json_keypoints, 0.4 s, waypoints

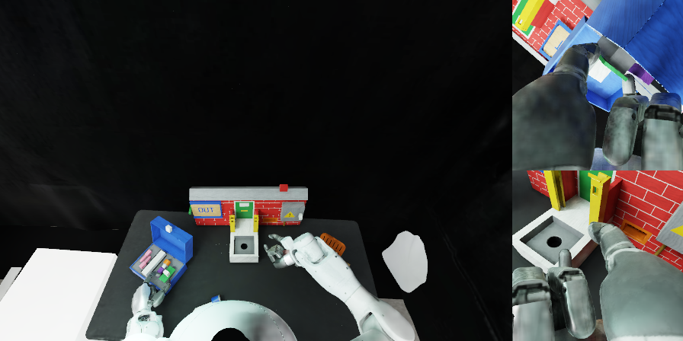R 483 -105 175, 68 72 -16, 58 -39 71, 33, tips -53 -70 199, -51 -114 199, -26 -72 102, -8 -80 92, 10 -88 83. L 350 333 65, 77 -39 -50, 46 89 2, 41, tips -48 72 195, -47 122 194, -23 77 100, -6 82 91, 13 89 80. Camera -47 -36 1183, 68 -1 -73, 2 -100 3
{"right": {"points": [402.4, -191.5, 193.9, 467.9, -94.7, 155.7, 499.1, -115.5, 193.7], "thumb": [-53.2, -70.3, 199.5], "index": [-50.7, -113.6, 199.2], "middle": [-26.1, -71.9, 102.3], "ring": [-8.2, -79.8, 91.7], "little": [9.7, -87.6, 83.0]}, "left": {"points": [257.7, 379.9, 125.2, 364.5, 360.6, 65.5, 336.3, 306.0, 64.4], "thumb": [-48.0, 72.0, 194.9], "index": [-46.6, 122.3, 194.4], "middle": [-23.0, 77.1, 99.9], "ring": [-5.7, 82.4, 90.6], "little": [13.3, 88.8, 80.0]}}

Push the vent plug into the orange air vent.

{"right": {"points": [402.6, -191.6, 194.1, 468.3, -94.9, 156.2, 498.8, -115.3, 193.4], "index": [-50.8, -113.9, 199.3]}, "left": {"points": [257.8, 379.7, 125.5, 359.9, 351.4, 65.6, 341.1, 314.9, 64.9], "thumb": [-45.8, 76.7, 193.5], "index": [-45.3, 118.7, 193.5], "ring": [-5.7, 82.4, 90.5]}}
